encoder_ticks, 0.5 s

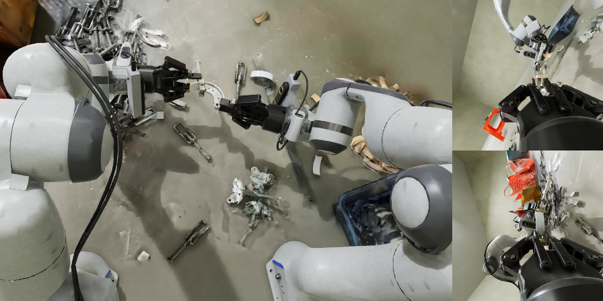R joints -14 11 13 -150 101 100 121, 437 -65 189, 26 96 -6, -26 1 -96, 21. L joints -7 34 3 -121 -95 90 34, 516 3 155, 0 -100 0, -51 0 -86, 31. Camera 120 109 1047, 22 -20 -96, -4 -98 19
1888,2177,2193,337,3203,3180,3427,21,1974,2435,2079,669,962,3074,2430,31

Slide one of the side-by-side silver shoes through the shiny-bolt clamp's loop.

1892,2198,2196,351,3189,3187,3419,0,1974,2435,2079,669,962,3074,2430,0
